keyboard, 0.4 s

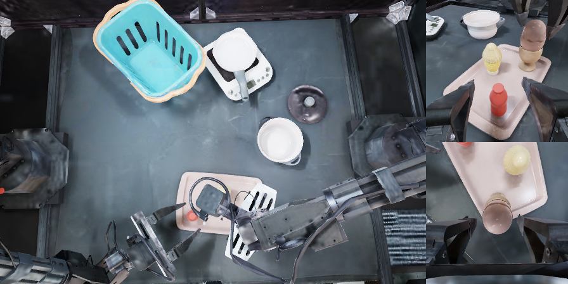R 85 637 -49, -1 100 1, 47 0 88, 56. L -49 662 -49, 82 22 52, 54 -1 -84, 61. Camera 739, 1 98 20, 100 -1 0

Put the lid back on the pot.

R> d23 r47 w24 k1 q3 j4
